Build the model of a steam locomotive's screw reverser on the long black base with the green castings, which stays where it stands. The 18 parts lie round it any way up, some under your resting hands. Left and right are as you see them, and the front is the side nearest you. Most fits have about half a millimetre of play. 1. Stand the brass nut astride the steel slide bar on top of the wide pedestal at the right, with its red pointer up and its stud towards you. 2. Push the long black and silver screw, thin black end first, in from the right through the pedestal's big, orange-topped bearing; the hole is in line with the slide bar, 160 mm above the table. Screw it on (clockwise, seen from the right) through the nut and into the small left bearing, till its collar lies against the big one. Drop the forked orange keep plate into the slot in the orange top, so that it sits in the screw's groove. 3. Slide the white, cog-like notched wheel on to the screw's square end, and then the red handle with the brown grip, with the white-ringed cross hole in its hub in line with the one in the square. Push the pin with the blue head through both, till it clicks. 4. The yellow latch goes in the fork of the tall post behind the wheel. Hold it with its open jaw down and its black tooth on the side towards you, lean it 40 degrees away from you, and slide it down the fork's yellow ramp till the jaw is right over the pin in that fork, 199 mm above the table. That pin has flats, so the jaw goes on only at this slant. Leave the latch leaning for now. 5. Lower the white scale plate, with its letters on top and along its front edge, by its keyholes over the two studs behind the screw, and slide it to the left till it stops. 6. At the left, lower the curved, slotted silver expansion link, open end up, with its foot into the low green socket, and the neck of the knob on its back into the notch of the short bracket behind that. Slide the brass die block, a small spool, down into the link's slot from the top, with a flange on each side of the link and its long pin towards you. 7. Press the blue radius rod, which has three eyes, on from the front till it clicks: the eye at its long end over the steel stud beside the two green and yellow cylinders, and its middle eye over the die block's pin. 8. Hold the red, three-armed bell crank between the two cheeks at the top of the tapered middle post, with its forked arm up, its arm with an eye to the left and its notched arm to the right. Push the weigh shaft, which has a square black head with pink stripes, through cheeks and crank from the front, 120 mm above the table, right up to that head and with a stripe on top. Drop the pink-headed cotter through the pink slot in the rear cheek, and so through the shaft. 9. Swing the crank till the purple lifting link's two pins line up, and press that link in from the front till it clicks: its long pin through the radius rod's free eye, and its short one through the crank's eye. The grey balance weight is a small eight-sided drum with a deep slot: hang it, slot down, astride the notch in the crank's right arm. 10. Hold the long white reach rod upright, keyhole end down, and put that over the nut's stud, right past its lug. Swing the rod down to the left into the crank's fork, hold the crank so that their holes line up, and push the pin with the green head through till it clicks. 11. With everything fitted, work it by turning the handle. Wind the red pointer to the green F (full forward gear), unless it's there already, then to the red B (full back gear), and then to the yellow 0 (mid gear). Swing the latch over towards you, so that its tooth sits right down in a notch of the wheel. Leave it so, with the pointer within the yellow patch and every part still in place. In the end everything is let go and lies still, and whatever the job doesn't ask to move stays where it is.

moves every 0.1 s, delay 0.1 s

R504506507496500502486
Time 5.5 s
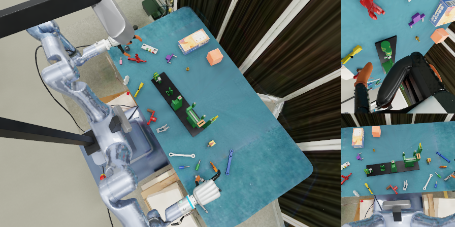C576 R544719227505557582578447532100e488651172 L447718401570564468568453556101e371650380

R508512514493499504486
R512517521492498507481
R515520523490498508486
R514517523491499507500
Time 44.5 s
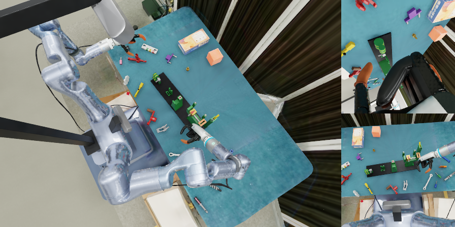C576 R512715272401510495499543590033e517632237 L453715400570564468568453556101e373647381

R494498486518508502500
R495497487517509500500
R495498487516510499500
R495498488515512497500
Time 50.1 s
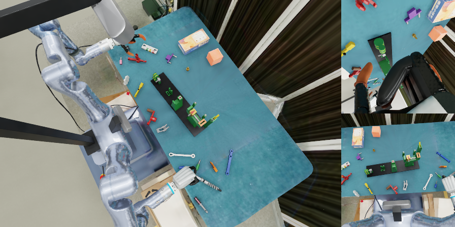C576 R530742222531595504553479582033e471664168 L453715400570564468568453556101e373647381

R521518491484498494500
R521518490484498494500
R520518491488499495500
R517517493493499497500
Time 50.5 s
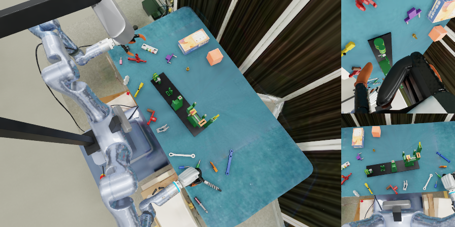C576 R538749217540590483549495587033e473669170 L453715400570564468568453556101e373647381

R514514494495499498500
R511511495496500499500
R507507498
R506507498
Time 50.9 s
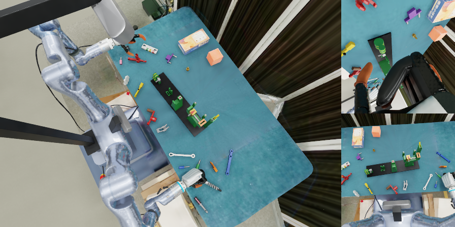C576 R544754215542588477548500587033e474673172 L453715400570564468568453556101e373647381

R505508497
R504507498499500499500
R503506499
R504506500
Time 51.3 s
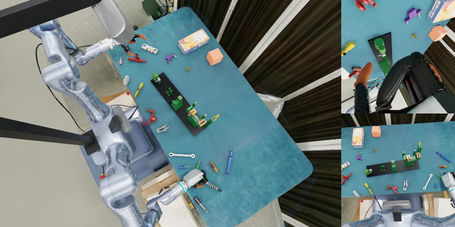C576 R545757213542587476549501587033e475675174 L453715400570564468568453556101e373647381

R504506499
R503504500
R502501500
hold
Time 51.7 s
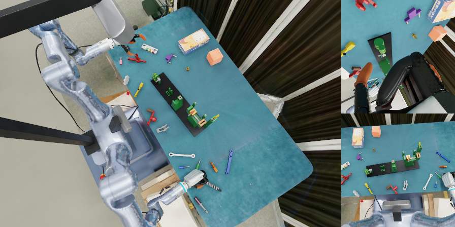C576 R546759213542587476549501587033e475677175 L453715400570564468568453556101e373647381

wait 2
R502503500499500501500
R503505500497501501500
R502505499
R501504500
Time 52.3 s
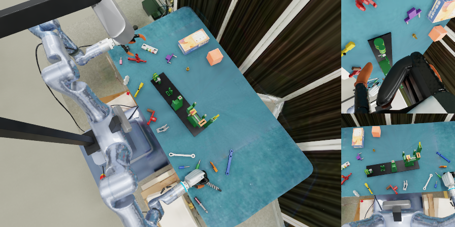C576 R547760213542587473549503587033e476677175 L453715400570564468568453556101e373647381

R501504499
R502504499
R501503500
hold
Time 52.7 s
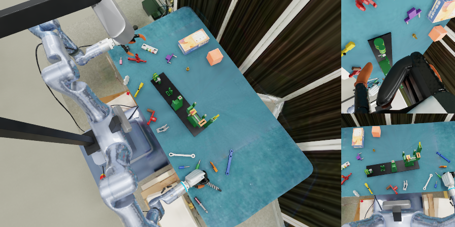C576 R548761212542587473550503587033e476678176 L453715400570564468568453556101e373647381

hold
hold
R500501501500500500488
R500502500500500500488
R500501500500500500477
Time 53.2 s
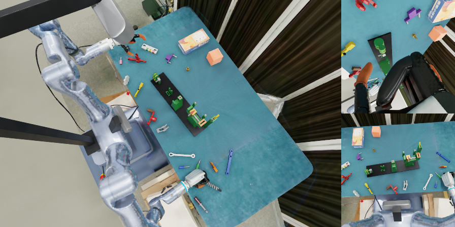C576 R548762213542587473549503587024e476679176 L453715400570564468568453556101e373647381

R500500500500500500482
R500500500500500500487
R500500500500500500487
R500500500500500500487
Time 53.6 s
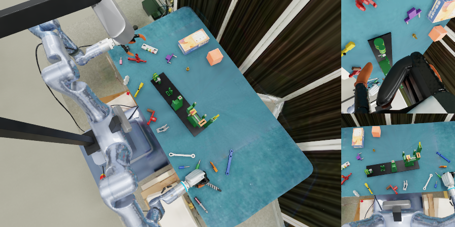C576 R548762212542587473549503587018e476678176 L453715400570564468568453556101e373647381

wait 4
R500488500
R500476501
R502472502496495496490
R502475505493490492490
R501482509492487490490
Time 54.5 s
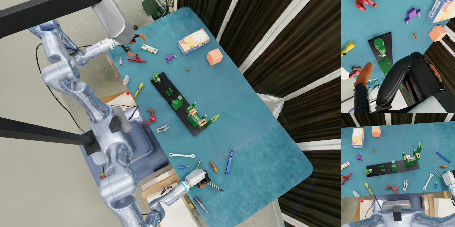C576 R549753214547584472545505589018e476673173 L453715400570564468568453556101e373647381

R501487511491487490490
R502489511491487490490
R503488512492486489490
R502489511491486489490
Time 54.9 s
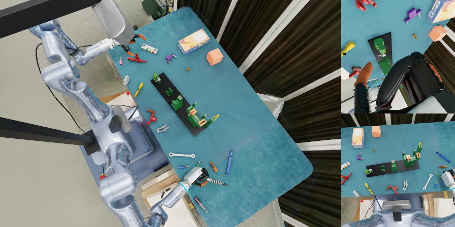C576 R550747219564572473528511595018e478672173 L453715400570564468568453556101e373647381

R502489512491487489490
R502490512491487489490
R502490511491487489490
R502490512491487489490
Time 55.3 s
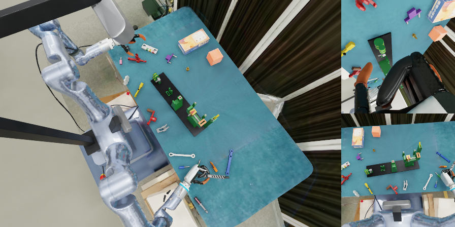C576 R551743223579557478512521597018e481672174 L453715400570564468568453556101e373647381

R502490512491487488490
R502491512491487488490
R502491512491487489490
R502491513491487489490
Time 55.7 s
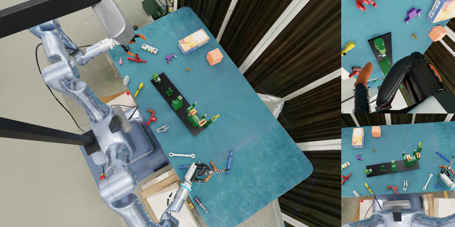C576 R552739228591541487498533594018e484671176 L453715400570564468568453556101e373647381

R503491511491488488490
R502492511491488488490
R503491512491487488490
R503491512491487488490
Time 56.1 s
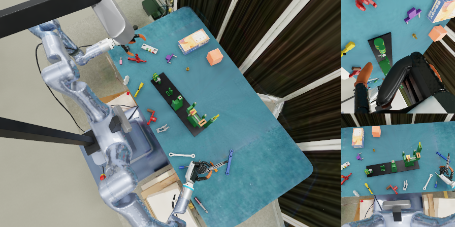C576 R552736233597524500488547587018e488671178 L453715400570564468568453556101e373647381

R503491512492488488490
R503492512492488488490
R503492512491488488490
R503492512491488488490
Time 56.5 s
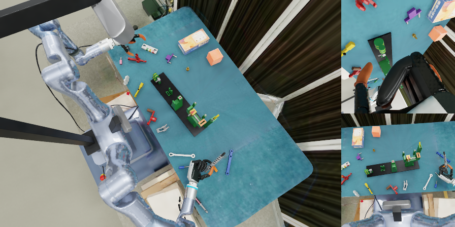C576 R553733238598507516483561578018e493670181 L453715400570564468568453556101e373647381

R504493511491488487490
R504493512491488487490
R503493513491489488490
R503494512491489488490
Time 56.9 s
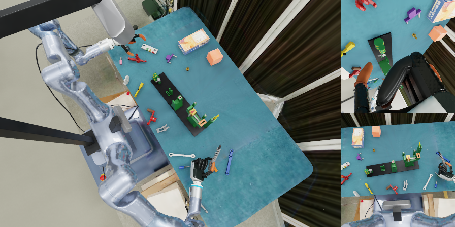C576 R555730243594493533483574565018e497667183 L453715400570564468568453556101e373647381

R503494511491488488490
R504494512491488487490
R504494512491489487490
R503495512491489488490
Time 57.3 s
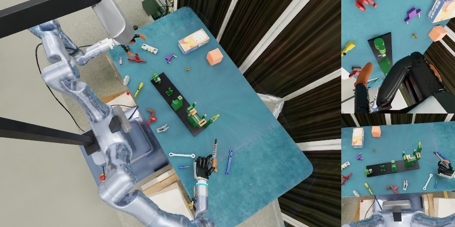C576 R556728248585482550487584552018e502663186 L453715400570564468568453556101e373647381

R503495512491489488490
R503495512491489487490
R504495512490489487490
R504496513490489488490
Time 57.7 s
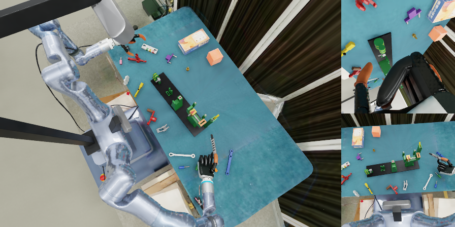C576 R557726253571476566496592538018e506658189 L453715400570564468568453556101e373647381

R503496513491489488490
R502497513491489487490
R503497513490489487490
R504497513490490488490
